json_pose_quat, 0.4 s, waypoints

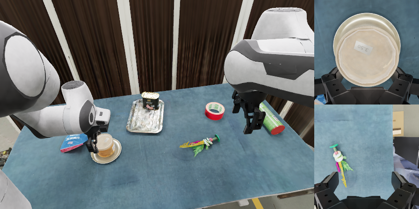R 330 -256 298, -2 -1 -100, -100 -2 2, 85. L 445 282 67, 0 0 -100, -100 1 0, 74. Camera -53 23 740, 74 -2 -67, -5 -100 -3
{"right": {"position": [0.330, -0.256, 0.298], "rotation": [0.011, 0.713, -0.701, -0.003], "gripper": 0.085}, "left": {"position": [0.445, 0.282, 0.067], "rotation": [0.000, 0.705, -0.710, 0.001], "gripper": 0.074}}

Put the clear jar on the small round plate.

{"left": {"position": [0.445, 0.284, 0.056], "rotation": [0.000, 0.704, -0.710, -0.003], "gripper": 0.034}}
